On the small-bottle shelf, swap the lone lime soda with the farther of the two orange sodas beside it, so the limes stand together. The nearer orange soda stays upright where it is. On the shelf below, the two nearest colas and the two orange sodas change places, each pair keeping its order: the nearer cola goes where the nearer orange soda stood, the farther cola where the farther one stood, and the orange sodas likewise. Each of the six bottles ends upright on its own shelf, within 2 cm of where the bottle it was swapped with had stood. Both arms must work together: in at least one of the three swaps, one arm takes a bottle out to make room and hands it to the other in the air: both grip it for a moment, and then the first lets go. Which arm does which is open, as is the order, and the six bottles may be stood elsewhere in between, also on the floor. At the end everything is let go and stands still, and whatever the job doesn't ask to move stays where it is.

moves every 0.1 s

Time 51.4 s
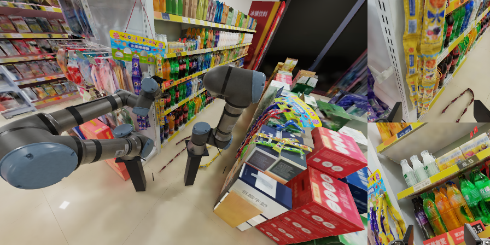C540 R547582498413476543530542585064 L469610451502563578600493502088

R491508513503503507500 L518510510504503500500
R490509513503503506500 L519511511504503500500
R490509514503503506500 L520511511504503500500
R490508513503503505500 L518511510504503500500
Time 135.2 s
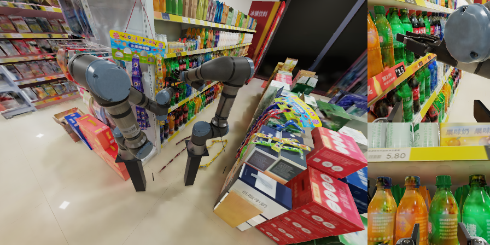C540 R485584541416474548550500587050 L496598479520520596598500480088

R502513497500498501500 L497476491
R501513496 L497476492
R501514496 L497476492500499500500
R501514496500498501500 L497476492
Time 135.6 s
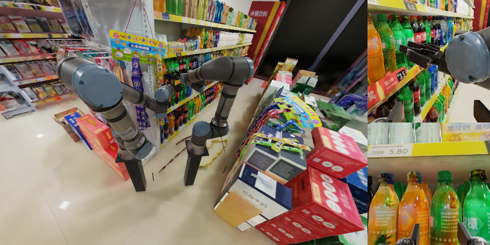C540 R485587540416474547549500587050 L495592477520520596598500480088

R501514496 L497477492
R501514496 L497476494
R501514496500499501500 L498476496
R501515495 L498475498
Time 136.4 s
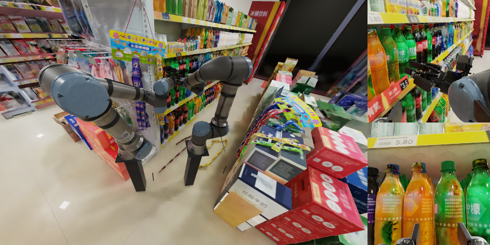C540 R486593537416471546548500588050 L494581475519520596598500481088

R499514495 L499477502
R499514495 L499477503
R499515495501499502500 L499476504501502500500
R499516495 L499475504
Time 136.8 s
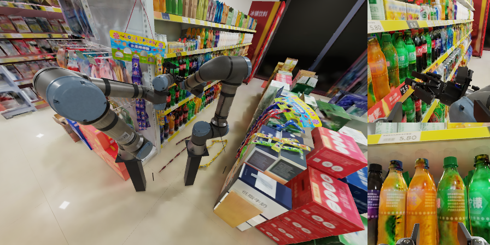C540 R485596536416470545547500588050 L494575476520520596598500480088

R499516495 L499475505
R499516495500499502500 L499475505
R499514496 L499479504
R499514496500499502500 L499479504
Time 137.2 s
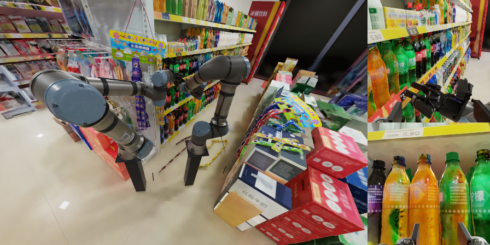C540 R485599535416468544546500589050 L493570477521519596598500479088

R498515495 L499478504500501500500
R497517495501499502500 L499477505
R497518494 L499476505500502500500
R497518494 L499475505
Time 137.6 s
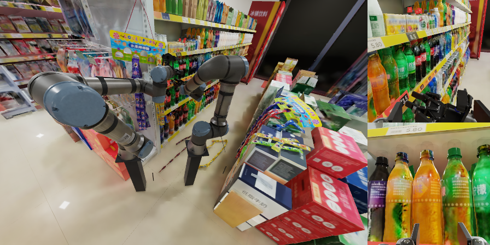C540 R485603534416467543546500589050 L493565478522519596598500478088

R497519494501500502500 L499475505500502500500
R497519494 L499475505
R497518494501500502500 L499475505500502500500
R495519494 L500477505
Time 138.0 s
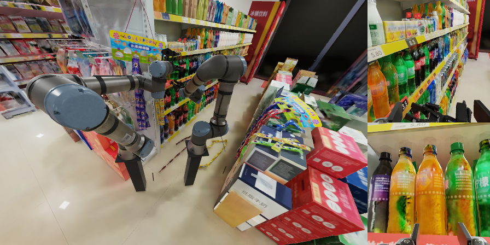C540 R484607532417465543546500589050 L493559479523520595597500476088

R493520494 L500479504501503500500
R491522494500500502500 L500481504
R490522494 L499483503501503500500
R489522494 L499486503500503500500
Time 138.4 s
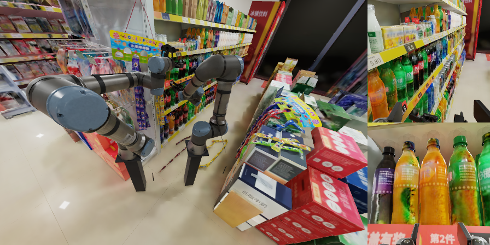C540 R482611530417463543546500589050 L493555480525519595597500474088

R488522494 L499489502500503500500
R487522495 L500492501500503500500
R486522495 L500494501500503500500
R486522495 L500495501500503500500
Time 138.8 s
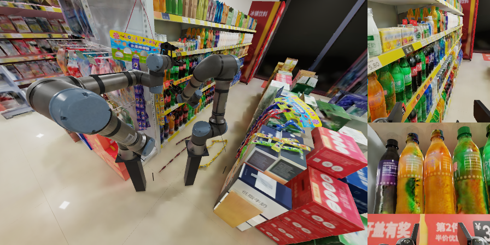C540 R479616529418463543546500589050 L493553481528519594596500472088

R486521495 L500495501
R485521495 L500496501500503500500
R485521496500501500500 L500497500
R485521496 L500498500500503500500
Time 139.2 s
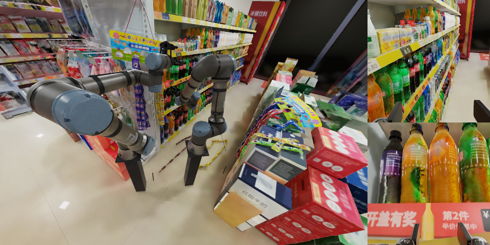C540 R476621528418463543546500589050 L493552481530519594595500470088

R485521496 L500498500500503500500
R485521496 L500499500500503500500
R484521495 L500500500500503500500
R484521495 L500501500500503500500
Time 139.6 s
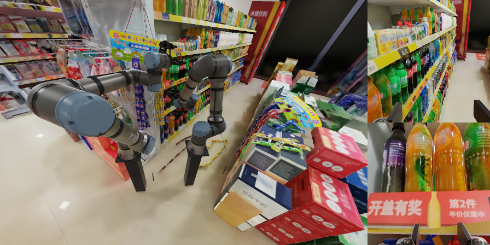C540 R472625527418463543547500588050 L493551481532519593594500467088

R485520495
R485520496500501500500 L500501500500503500500
R485519497
R485518497
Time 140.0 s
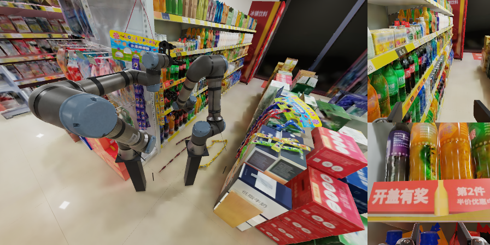C540 R468630526418462544547500588050 L493552481535519592594500465088

R486517498 L500500500500502500500
R487515498
R491512498
R491510499
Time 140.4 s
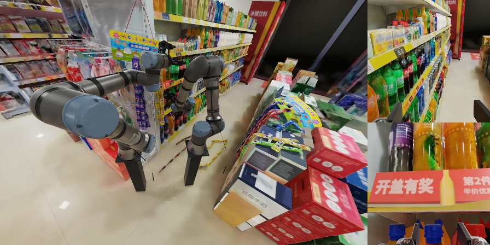C540 R465633525418462544547500588050 L493552481536519591593500463088

R491509500
R491508501 L501500500500501500500
R490508502
R492506502
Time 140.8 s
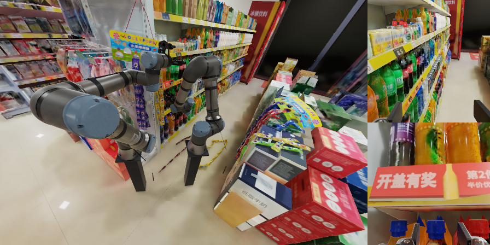C540 R463635525418463544547500588050 L493551481537519591593500463088

R492505502
R493503503
R493502503
R493502504
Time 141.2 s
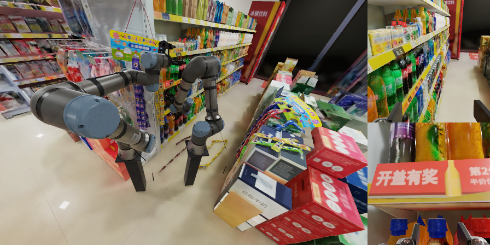C540 R462635526418462544547500588050 L493552481537519591593500462088

R493502504
R494502504
R494502503
R495502503
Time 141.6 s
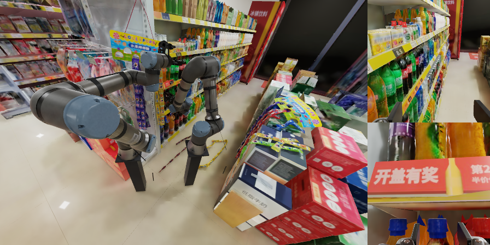C540 R460636526418462544547500588050 L493552481537519591593500462088

R495502502
R495502502
R496502503
R496502503
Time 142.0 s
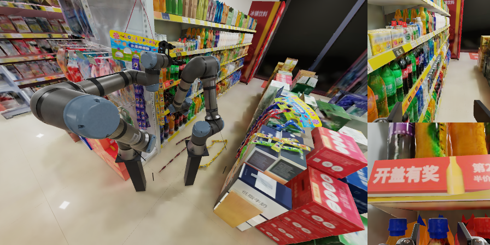C540 R459636527418462544547500588050 L493552481537519591593500462088

R496502503
R496502503
R495501503
R495501503
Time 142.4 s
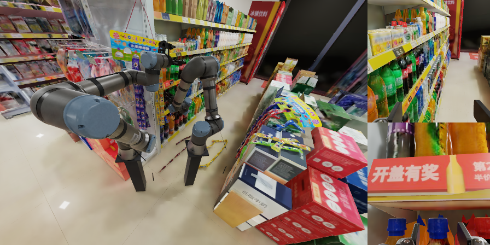C540 R459636527418462544547500588050 L493552481537519591593500462088

R495501503
R496502502
R497502502
R498502501
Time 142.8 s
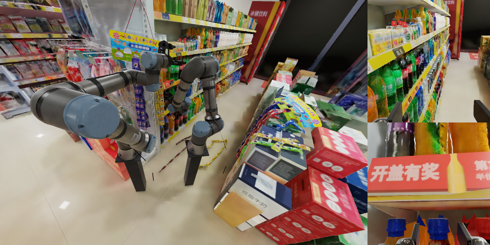C540 R458636528418462544547500588050 L493552481537519591593500462088

R499502501
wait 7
R495499503
R490499506
R485499509
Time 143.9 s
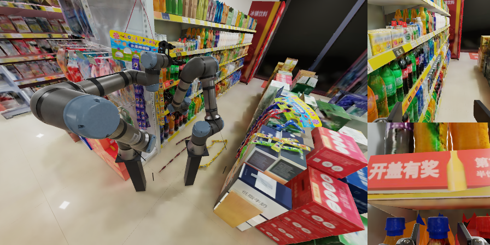C540 R457636528418463544547500588050 L493552481537519591593500462088

R486499508
R487499508
R488499507
R491499505
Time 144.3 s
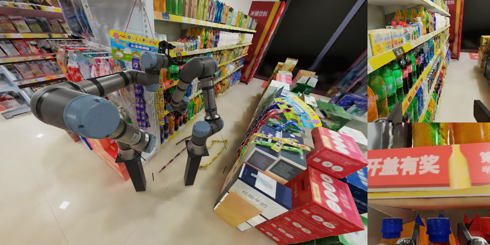C540 R453636530418463544547500588050 L493552481537519591593500462088

R493499504
R495500503500501500460
R497500502500501500460
R498500501500501500460
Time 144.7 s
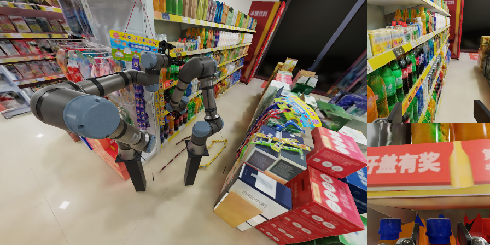C540 R452636531418463544548500588046 L493552481537519591593500462088

hold
R499500500500500500460
R500500500500500500467
R500500500500500500468
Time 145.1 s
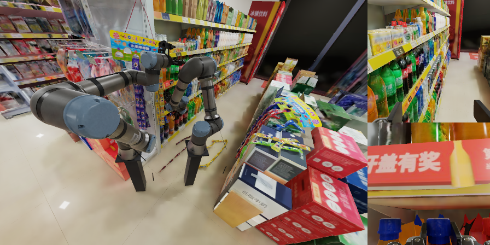C540 R452636531419463545548500588032 L493552481537519591593500462088

R500500500500500500468
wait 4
R500494500
R501489500
R505489496
R510489493
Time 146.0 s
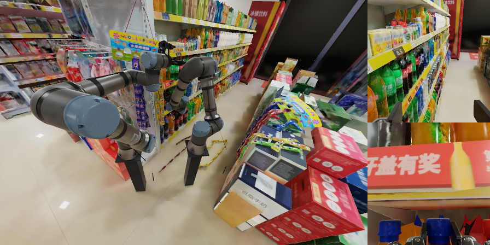C540 R452635531419463545548500588031 L493552481537519591593500462088

R515491489
R518494487
R520495486
R519495486
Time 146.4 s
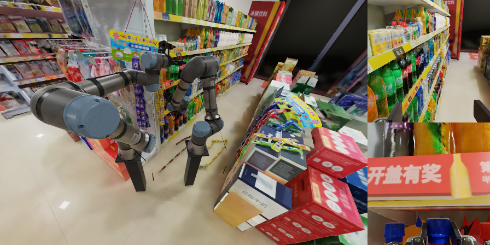C540 R456634528418463545548500588031 L493552481537519591593500462088

R520496486
R520496486
R520497486
R521497486
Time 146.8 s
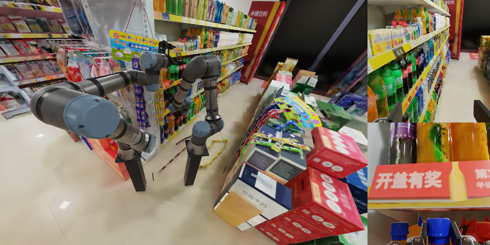C540 R460634525418463545548500588031 L493552481537519591593500462088

R521497485
R521497485
R521496485
R519496486
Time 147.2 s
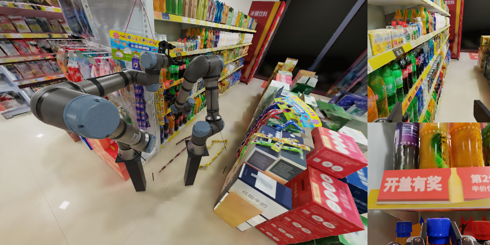C540 R465634522418463545548500588031 L493552481537519591593500462088

R519494487
R519492488
R515492490
R516477492
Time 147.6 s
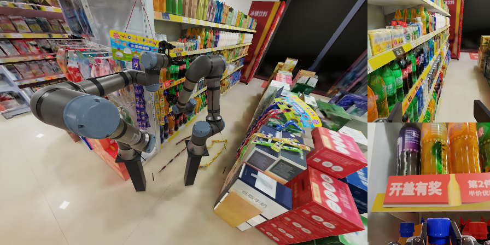C540 R469633519419463545548500588031 L493552481537519591593500462088

R518463494
R522444495
R526429495
R528419495
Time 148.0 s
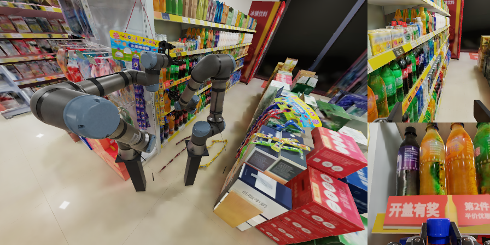C540 R474622518418463545548500588031 L493552481537519591593500462088

R522433497
R523430496
R524428496
R527420495
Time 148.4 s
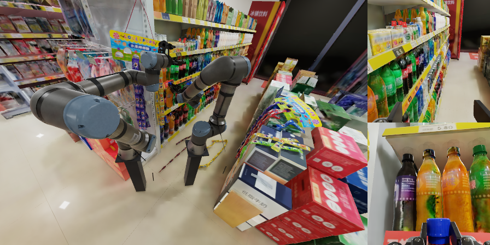C540 R480605517419463545548500588031 L493552481537519591593500462088

R530414494
R524432494
R524430493
R525428492
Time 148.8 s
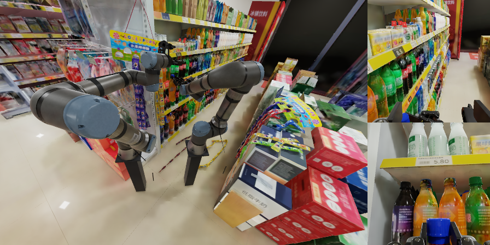C540 R486587516419463545548500588031 L493552481537519591593500462088

R528420492
R530413491500499501490
R524431493
R525430492
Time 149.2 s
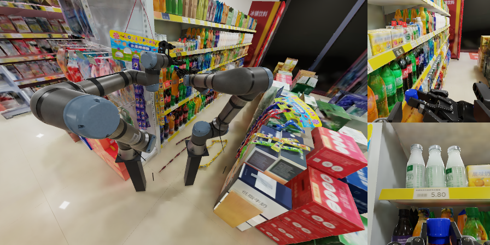C540 R492569515418463545548501588031 L493552481537519591593500462088

R523429488
R523423485
R518420476
R513420469501501500490
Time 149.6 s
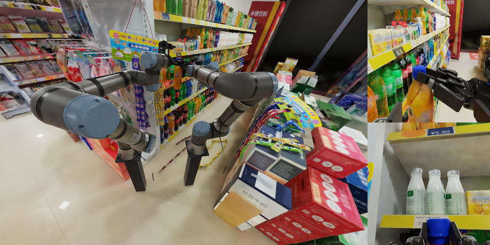C540 R497552512418463544547501588031 L493552481537519591593500462088

R506424461
R500428455501502500490
R496433453
R494436452501503500490
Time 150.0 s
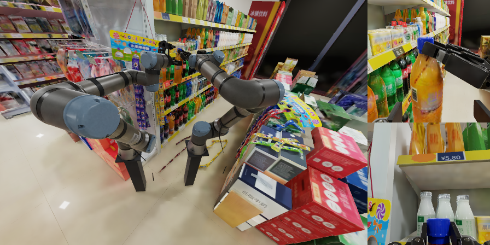C540 R497535502419463545548501587031 L493552481537519591593500462088

R495447459
R496457466
R498471477
R500482485
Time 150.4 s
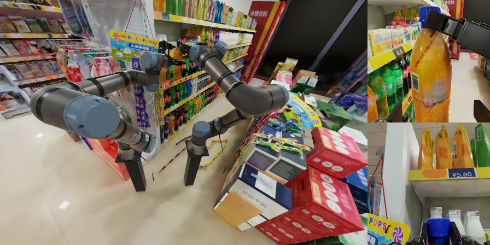C540 R496525494419463547550500587031 L493552481537519591593500462088

R501489492
R501494495
R501495497
R501496498
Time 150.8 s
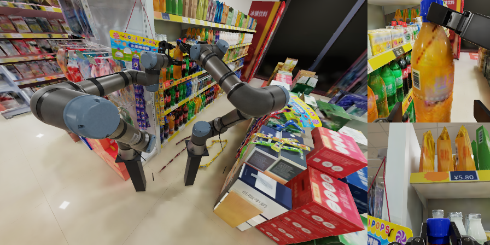C540 R496523492420463547550500587031 L493552481537519591593500462088

R501497499
R501498499
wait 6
L501500504
L502500508
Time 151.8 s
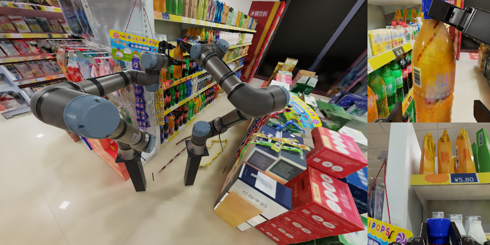C540 R496522492420462547550500586031 L493552481537519591593500462088

L504500513
L505499517
L506499518
L506499518
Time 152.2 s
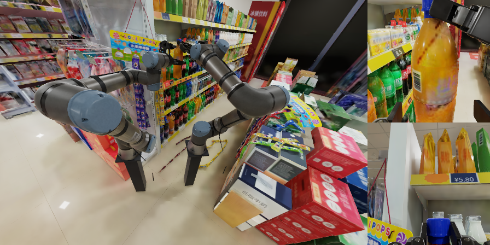C540 R496522492420463547550500587031 L494552484537519591593500462088

L506499517
L506499516
L505499515
L505499513
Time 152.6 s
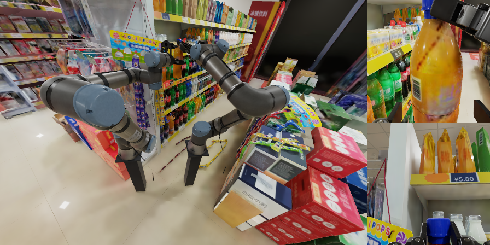C540 R496522492420463547550500587031 L496552488537519591593500462088

L504499512
L504499511
L503499510
L503499509
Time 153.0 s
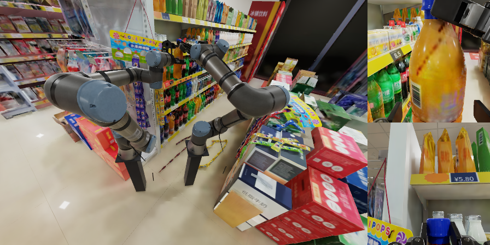C540 R496522492420463547550500587031 L497552491537519591593500462088

L503499508
L503499507
L503499506
L502500505
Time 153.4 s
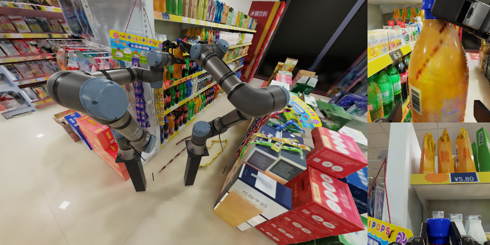C540 R496522492420463547550500587031 L497552493537519591593500462088

L502500504
L501499504
L501499504
L501499504
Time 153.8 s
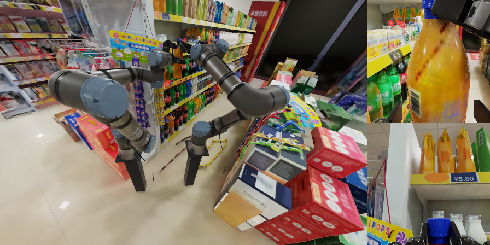C540 R496522492420463547550500587031 L498552494537519591593500462088

L502499504
L502499504
L502499504
L502499504
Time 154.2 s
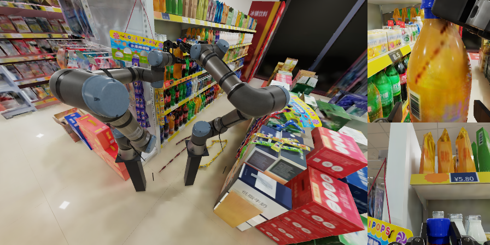C540 R496522492420463547550500587031 L498552495537519591593500462088

L502499504
L502499504
L501499504
L501499503
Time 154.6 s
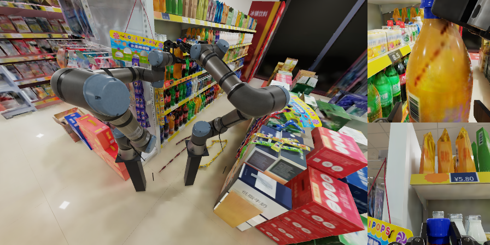C540 R496522492420463547550500587031 L498552496537519591593500462088

L501499502501500500460
L501499502501500500460
L500499501500500500460
hold
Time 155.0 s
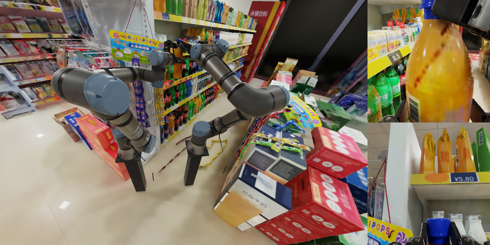C540 R496522492420463547550500587031 L499552496537519591593500462073

L500500500500500500460
L500500500500500500460
L500500500500500500460
L500500500500500500460
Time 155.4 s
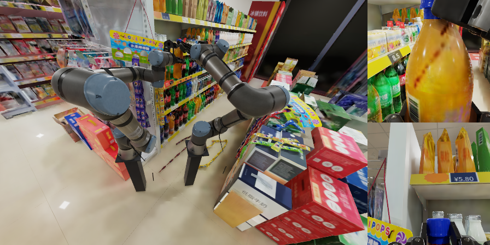C540 R496522492420463547550500586031 L499552496537519591593500462069

hold
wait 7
R500500500500500500518
R500500500500500500518
R500500500500500500518
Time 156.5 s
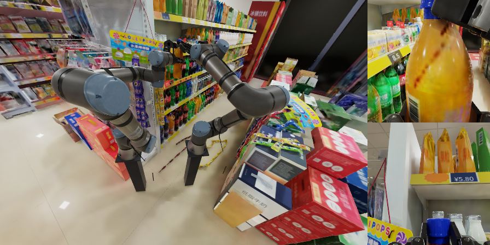C540 R496522492420463547550500586031 L499552496537519591593500462069

R500500500500500500518
R500500500500500500518
R500501501499500500505
hold
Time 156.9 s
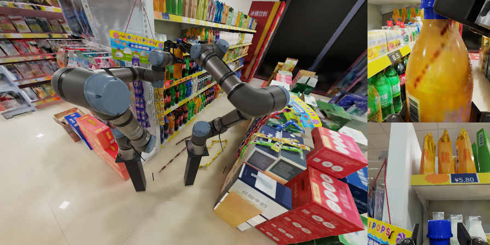C540 R496522492420462546550500587049 L499552496537519591593500462069

hold
hold
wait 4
R504500498
R508500495
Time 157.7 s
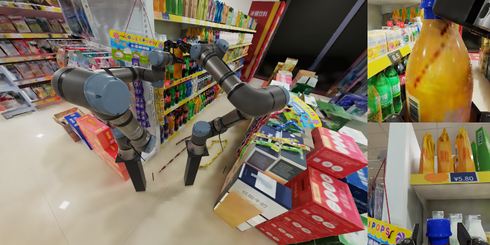C540 R496522492420463547550501587049 L499552496537519591593500462069

R513501492
R517501489
R519502488
R521502488
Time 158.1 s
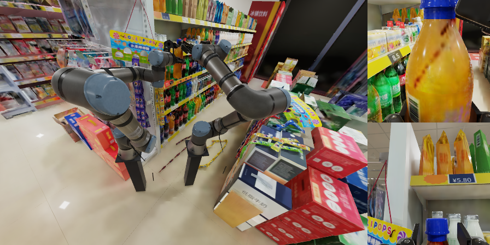C540 R500522490420463547550501586049 L499552496537519591593500462069

R521505489
R521507491
R520511494501501500500
R519514497
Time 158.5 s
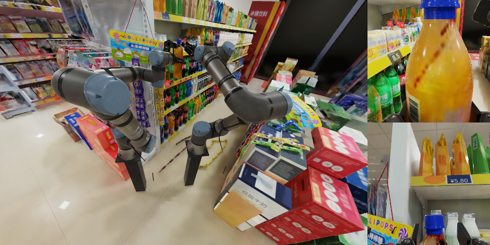C540 R505524488420463547550501586049 L499552496537519591593500462069

R518516499501502500500
R517518500
R517519500501502500500
R516519501
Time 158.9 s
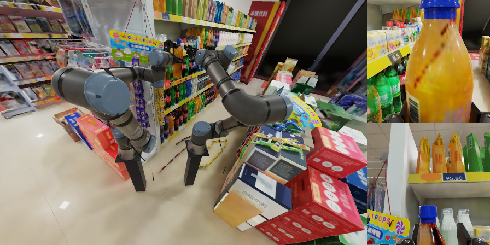C540 R509528488421462548552500586049 L499552496537519591593500462069

R516519501500502501500
R516519501
R516519502500502501500
R515520502
